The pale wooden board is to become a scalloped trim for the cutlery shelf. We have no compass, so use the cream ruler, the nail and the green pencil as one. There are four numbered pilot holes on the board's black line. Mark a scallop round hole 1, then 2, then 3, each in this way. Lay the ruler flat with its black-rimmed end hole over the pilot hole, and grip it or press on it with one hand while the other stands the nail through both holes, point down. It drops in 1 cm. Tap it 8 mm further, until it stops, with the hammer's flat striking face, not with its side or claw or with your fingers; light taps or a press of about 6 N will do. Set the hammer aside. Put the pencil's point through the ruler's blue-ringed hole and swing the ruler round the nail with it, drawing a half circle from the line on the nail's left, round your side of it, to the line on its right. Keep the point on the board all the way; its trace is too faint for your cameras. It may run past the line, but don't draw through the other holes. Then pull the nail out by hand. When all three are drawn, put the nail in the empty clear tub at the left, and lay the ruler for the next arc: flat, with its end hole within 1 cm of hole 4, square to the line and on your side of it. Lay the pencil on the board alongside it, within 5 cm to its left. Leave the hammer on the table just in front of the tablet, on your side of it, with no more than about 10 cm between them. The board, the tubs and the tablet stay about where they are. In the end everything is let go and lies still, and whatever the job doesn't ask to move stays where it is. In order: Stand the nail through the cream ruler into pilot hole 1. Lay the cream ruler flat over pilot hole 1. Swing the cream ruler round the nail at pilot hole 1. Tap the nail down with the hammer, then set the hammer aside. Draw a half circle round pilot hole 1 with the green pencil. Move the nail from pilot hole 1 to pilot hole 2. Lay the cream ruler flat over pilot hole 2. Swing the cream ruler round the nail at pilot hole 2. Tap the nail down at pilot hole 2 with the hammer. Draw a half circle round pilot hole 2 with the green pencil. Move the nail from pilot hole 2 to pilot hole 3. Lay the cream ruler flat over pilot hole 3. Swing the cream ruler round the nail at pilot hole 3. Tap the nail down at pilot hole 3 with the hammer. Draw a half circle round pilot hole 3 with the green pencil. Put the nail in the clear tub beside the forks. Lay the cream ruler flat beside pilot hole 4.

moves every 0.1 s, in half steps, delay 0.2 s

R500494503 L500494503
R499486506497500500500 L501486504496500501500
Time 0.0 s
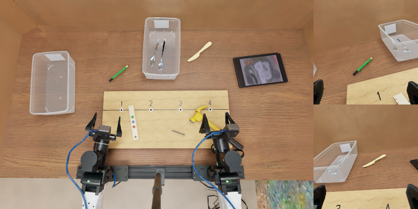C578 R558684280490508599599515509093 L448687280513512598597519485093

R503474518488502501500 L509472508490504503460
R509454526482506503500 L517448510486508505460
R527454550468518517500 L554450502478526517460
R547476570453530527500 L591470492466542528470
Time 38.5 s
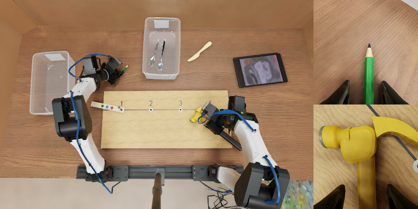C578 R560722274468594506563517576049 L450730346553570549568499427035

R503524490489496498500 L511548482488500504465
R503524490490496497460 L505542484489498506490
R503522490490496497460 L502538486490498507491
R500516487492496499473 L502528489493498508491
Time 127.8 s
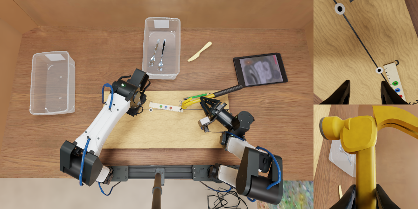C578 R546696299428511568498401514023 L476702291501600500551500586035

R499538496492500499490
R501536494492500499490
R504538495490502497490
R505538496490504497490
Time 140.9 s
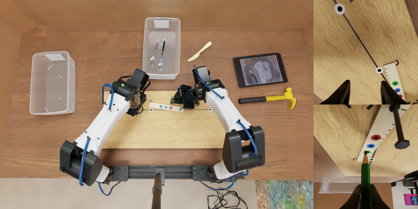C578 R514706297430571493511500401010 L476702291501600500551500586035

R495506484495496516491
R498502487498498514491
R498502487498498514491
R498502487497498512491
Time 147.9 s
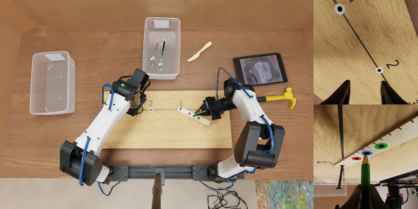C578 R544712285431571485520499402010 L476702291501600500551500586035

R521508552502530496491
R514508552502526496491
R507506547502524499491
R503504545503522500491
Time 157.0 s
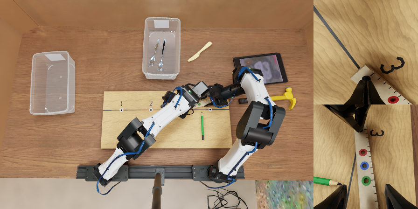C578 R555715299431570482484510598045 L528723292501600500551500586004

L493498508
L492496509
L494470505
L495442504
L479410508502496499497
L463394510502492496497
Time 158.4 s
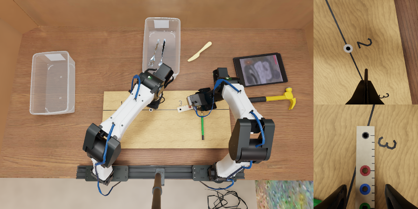C578 R544719296459591490471497596045 L487704301501600502532498595003

R506522498497504490500 L334472502517554490497
R500530493495500494500 L338474501520558493497
R497536490492500496500 L342476503523562498497
R496536485490500497500 L344478502526562501497
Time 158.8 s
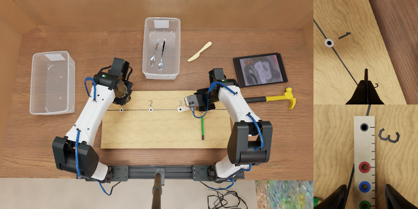C578 R546722296465593491473499596045 L456701305506599510544488589003

R496528485492500499500 L345478503526564508497
R495526486493500498500 L348476504527566512497
R495522486494500499460 L349474505528568517497
R494516489496500498460 L348472514528570521497
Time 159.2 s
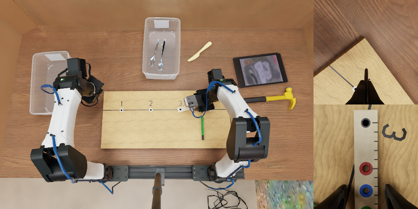C578 R546724296466593489473501596045 L426699308506598520563481576003

R498512487498500497476 L346468525530572527497
R497506490498500497475 L347474529527576532497
R499492488498500497475 L350478527522578536497
R497480490 L350478530522580539497
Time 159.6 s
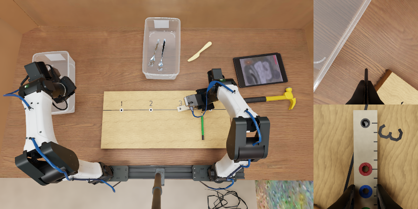C578 R545724297465593491473499596025 L400696310501595531580481557003

R508458484500520493490 L378478527519572536497
R518438487504538489490 L404478522517564532497
R535434476506574485490 L453482517513548520497
R548448457502602483490 L485482516511534512497
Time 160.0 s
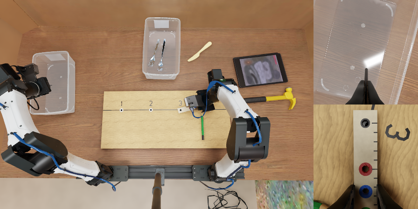C578 R546721295467594490479502598025 L371695313493592539596496526003

R563476443499626486490 L504486512508522504497
R566490441499636488490 L506486511508514501497
R567502440501642494490 L507488510507510500497
R567508443504644499490 L509490508506508498497
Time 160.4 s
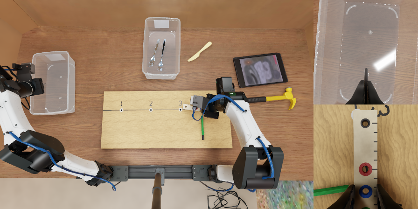C578 R554715287475596509531499595025 L368694314493591541599501514003

R567516443508646507490 L509490508508506497497
R564522442511646512490 L506490508508506497497
R557528450514634515490 L508490507506504498497
R551532455515620516490 L505492504
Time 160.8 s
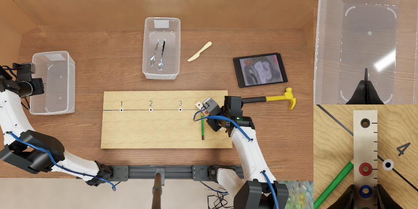C578 R564717279488595529585495552025 L369694315494590543599501512003

R538528467510588513490 L501494502
R525520476507560510490 L500494500
R516510488506536505490 L500496500
R510506490504522502490 L499496498
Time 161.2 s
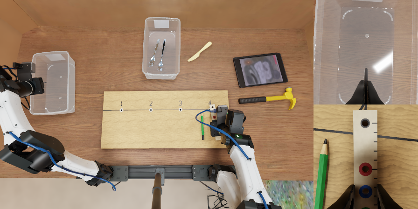C578 R569721274498593537600499507025 L369693316495590544599500511003

R507504492504512499490 L499496498
R505504494503508498490 L499496498
R505504494503506498490 L499496498
R504504495503506498490 L499496498
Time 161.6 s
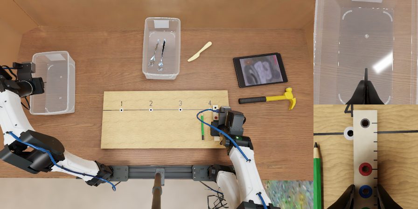C578 R570721274499593538600501499025 L369693316495590544599500511003

R502502496 L499496498
R502502496 L499496498
L499496498
L499496498
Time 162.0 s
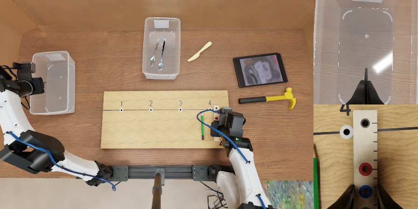C578 R571721273501592539600500497025 L369693316495590544599500511003

L499496498
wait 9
R491500502 L499512498
R483500500500498500490 L499528498
R470504500 L501572494
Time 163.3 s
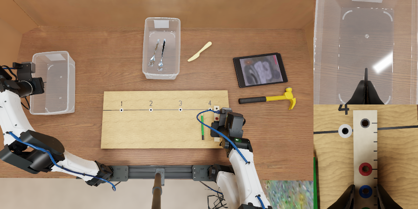C578 R570721273502592539600500496025 L369693316495589545599500511003

R464506499500500503490 L508616487494500495497
R469508498 L513644480490500490497
R476510498497504502490 L514652479488500491497
R486516498493506500490 L514644482487500490497
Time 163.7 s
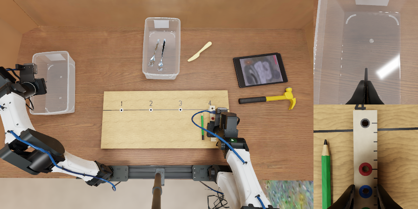C578 R565722273500592539600500500025 L367700317491587549599503512003

R495524496490506500490 L517642480485500486497
R501522494489504498490 L519624478485500486497
R501518494492502499490 L519602478486502488497
R500510497494502499514 L517580480486502488527
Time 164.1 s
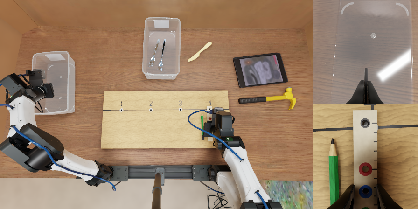C578 R563724273500593536600501498025 L367714317491586549599504512003

R501512494494502499507 L516570481487500490527
R501510494494500499505 L517566482487502490517
R502510493493500498500 L518566481487502490500
R500490493494500499500 L517554480487502490500
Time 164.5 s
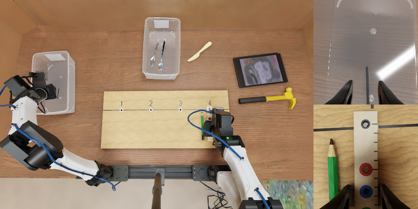C578 R563724273500593537600501498033 L367716317491587549599504512029

R500470493494500499500 L518540481487502490500
R500422503 L517486482488502491500
R498376521 L512434486492502493500
R497350547516500501500 L498374504
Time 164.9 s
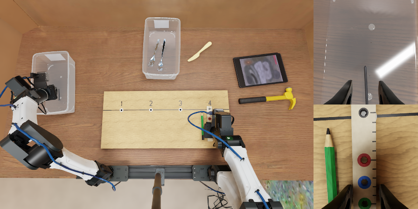C578 R563724269501595530600500498032 L369719315494589546599501512029

R499354548517500500500 L488330517509500508500
R498400534513500500500 L486342518514502512500
R499436526510500500500 L489376516513502510500
R499464516 L496434508506502505500
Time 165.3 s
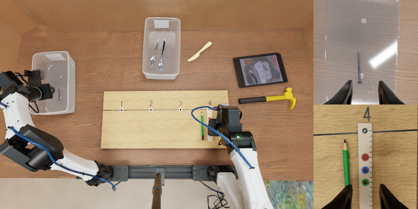C578 R563703273501595532600500498032 L370700314497591542599498512029

R500472513 L498472504
R500476513 L500486503
R500478513 L500488503
R500478513 L500486503
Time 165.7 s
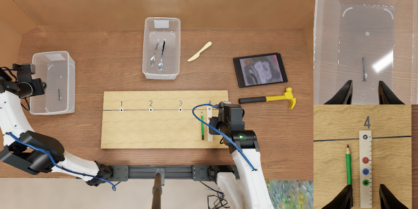C578 R563701273501595532600500498032 L369694314496590543599499512029

R500478513 L500486503
R500482510 L498488504
R499490506 L500492503
R500496503 L501496502
L501496502
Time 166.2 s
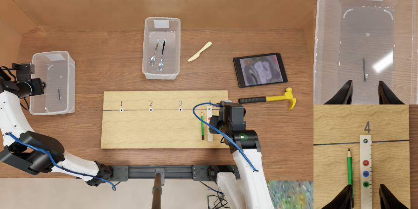C578 R563698275501594534600500498032 L369693315495590544599500511029

L501496502
hold
hold
hold
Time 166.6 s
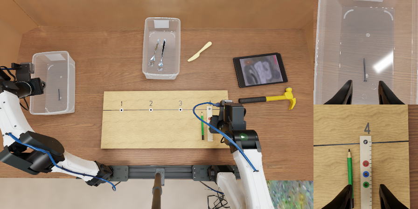C578 R563698275501594534600500498032 L369692315495590544599500511029

hold
hold
hold
hold
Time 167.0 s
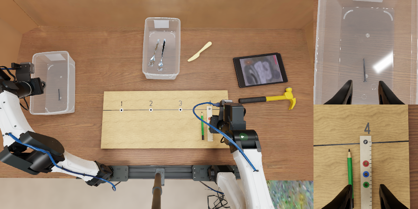C578 R563698275501594534600500498032 L369692315495590544599500511029

hold
hold
hold
hold
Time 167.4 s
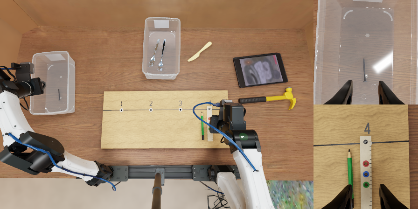C578 R563698275501594534600500498032 L369692315495590544599500511029

hold
hold
hold
hold
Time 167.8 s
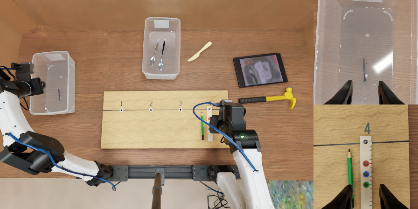C578 R563698275501594534600500498032 L369692315495590544599500511029

done
